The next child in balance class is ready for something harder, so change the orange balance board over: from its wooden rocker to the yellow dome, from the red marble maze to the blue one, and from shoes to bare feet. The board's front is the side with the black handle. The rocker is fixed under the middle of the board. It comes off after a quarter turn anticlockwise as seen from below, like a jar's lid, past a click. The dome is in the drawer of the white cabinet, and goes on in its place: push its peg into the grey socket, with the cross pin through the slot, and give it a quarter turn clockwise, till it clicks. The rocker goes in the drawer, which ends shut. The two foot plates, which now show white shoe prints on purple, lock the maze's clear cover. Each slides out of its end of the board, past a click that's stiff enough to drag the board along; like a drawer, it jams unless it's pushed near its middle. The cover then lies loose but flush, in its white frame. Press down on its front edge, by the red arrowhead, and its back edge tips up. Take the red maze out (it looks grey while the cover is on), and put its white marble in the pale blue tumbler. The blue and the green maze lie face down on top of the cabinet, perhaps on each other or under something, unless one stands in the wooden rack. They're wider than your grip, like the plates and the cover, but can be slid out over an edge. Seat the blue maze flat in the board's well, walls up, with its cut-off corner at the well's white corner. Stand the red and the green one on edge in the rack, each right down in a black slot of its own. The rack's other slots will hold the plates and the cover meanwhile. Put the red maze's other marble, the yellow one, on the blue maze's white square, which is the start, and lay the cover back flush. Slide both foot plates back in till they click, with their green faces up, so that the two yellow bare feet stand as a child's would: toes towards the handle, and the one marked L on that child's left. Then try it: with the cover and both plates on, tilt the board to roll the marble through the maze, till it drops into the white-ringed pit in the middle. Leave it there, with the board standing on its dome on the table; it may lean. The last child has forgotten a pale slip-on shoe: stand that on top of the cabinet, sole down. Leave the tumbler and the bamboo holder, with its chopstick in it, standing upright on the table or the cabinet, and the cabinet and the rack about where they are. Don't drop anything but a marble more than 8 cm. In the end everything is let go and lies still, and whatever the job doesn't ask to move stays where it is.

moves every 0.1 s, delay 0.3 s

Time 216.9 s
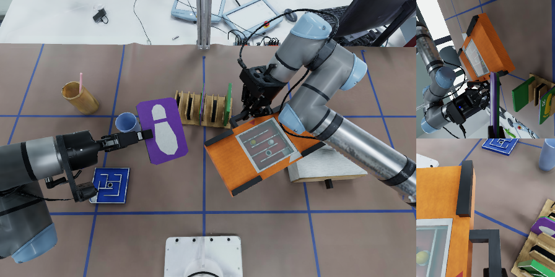C569 R533657330464589473452508587016 L468617297581540542447581525008

L537558453488495470493
L530557449486494471493
L522553448486494473493
L515548451486494476493
L509540458487495480493
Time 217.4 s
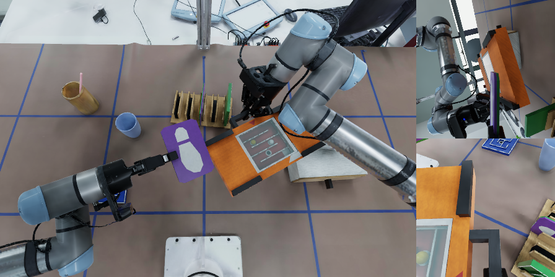C569 R533657330464589473452508587016 L483634287589517543474595517008

L505531468490496486493
L502520478493497491493
L501513487496498495493
L501507493498499498493
L501504497
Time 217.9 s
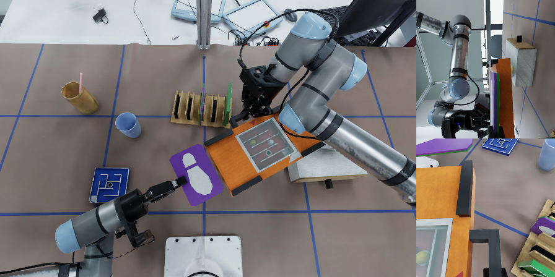C569 R533657330464589473452508587016 L488647274588501547497600503008

L501503498
L501502499
hold
hold
hold
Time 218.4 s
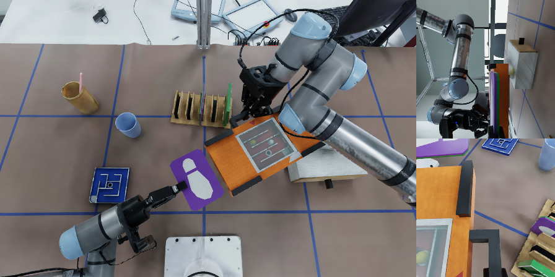C569 R533657330464589473452508587016 L488650272588500548500600500008

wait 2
L501500500
L501501500
L502501501
L503501501
L503501501499500499493
L503501501
L503501501
L503501501
L502501501480500489493
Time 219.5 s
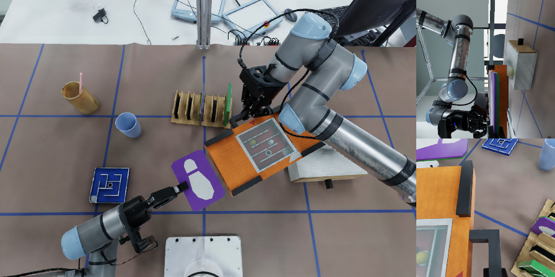C569 R533657330464589473452508587016 L489650271588500548500600500008

L502500501460500478493
L501500501441500469493
L500500501429500462493
L500499501423500459493
L499499501420500457493
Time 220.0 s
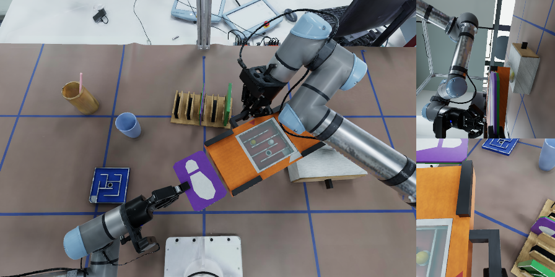C569 R533657330464589473452508587016 L490651271588500548507599486008

L499499501418500456493
L499499501416500455493
L499499501414500454493
L500499501412500453493
L500499501410500452493
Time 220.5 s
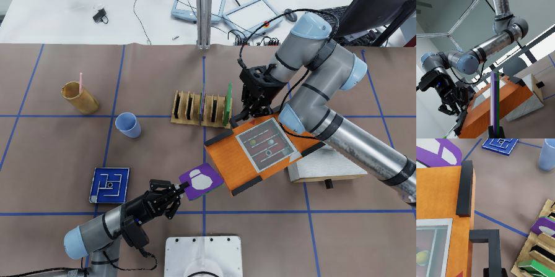C569 R533657330464589473452508587016 L490651271588500548538561430008

L500500501408500451493
L500500501406500450493
L499500501404500449493
L499500501402500448493
L499499501400500447493
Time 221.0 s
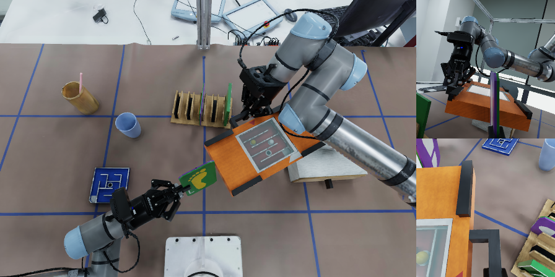C569 R533657330464589473452508587016 L490651272588500548546468417008

L499499501418500456493
L499499501436500465493
L499499501453500475493
L499499501471500484493
L500499501484500491493
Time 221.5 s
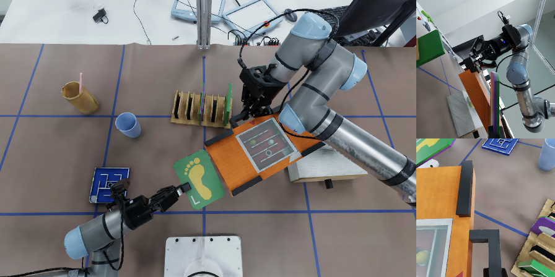C569 R533657330464589473452508587016 L490651272588500548517407468008

L500499501492500496493
L500499501497500498493
L500500501
L500499500
L500499500
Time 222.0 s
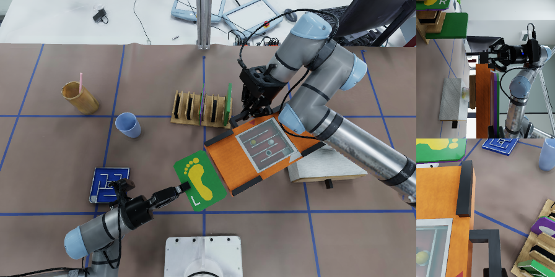C569 R533657330464589473452508587016 L490651272588500548500400500008

L499500500
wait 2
L501498502500499501493
L503496504
L505495505500499502493
L506494506
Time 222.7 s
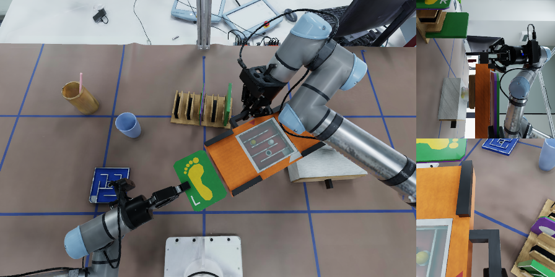C569 R533657330464589473452508587016 L490651272588500548499400500008

L507496505
L508497505
L507499503
L505501503
L504503502
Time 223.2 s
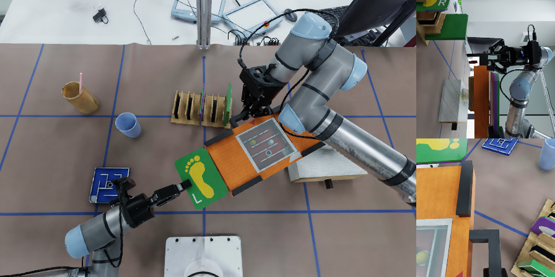C569 R533657330464589473452508587016 L491650273587501549501400500008

L503505501
L502504501
L501503500
L502502501
L503501502
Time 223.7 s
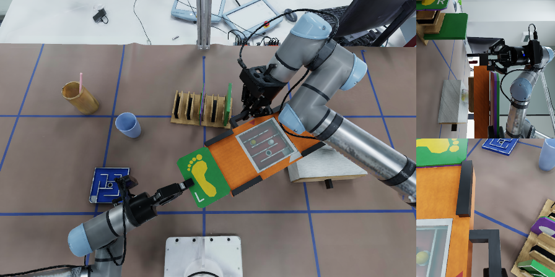C569 R533657330464589473452508587016 L493650274587501549501400500008

L504501502
L505501502
L505501502
L505501502
L505500502
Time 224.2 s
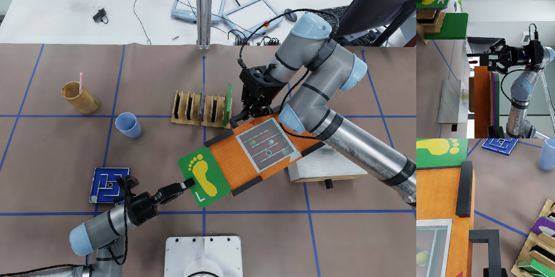C569 R533657330464589473452508587016 L493651274587501549501400500008

L504500502
L504500502
L504500502
L504500502
L504501502
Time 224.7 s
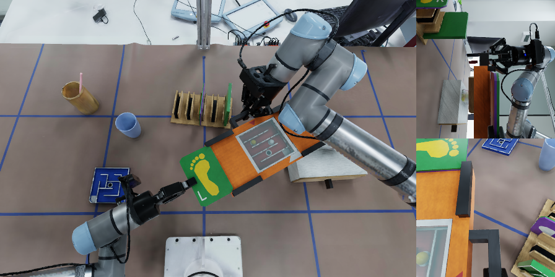C569 R533657330464589473452508587016 L495651275587501549501400500008

L504501502
L504501502
L504501502
L503500502
L503500502
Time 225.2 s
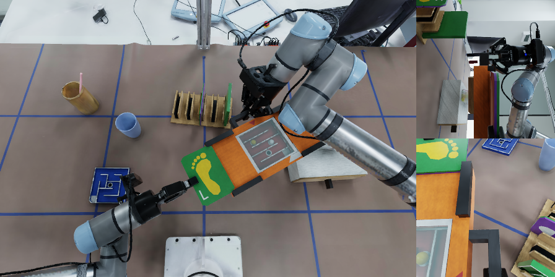C569 R533657330464589473452508587016 L496651275587501549501400500008

L502500501
hold
hold
hold
L504501502
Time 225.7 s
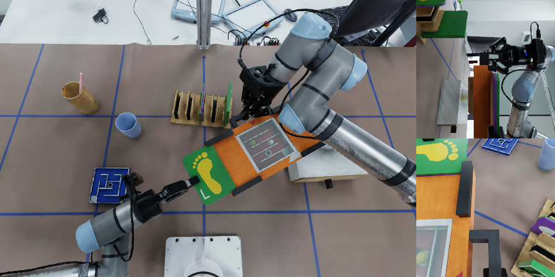C569 R533657330464589473452508587017 L497651276587501549501400500008

L508500505500500499493
L513500507
L517500509
L515500508
L516500509
L517500509
L519500510
L515500508
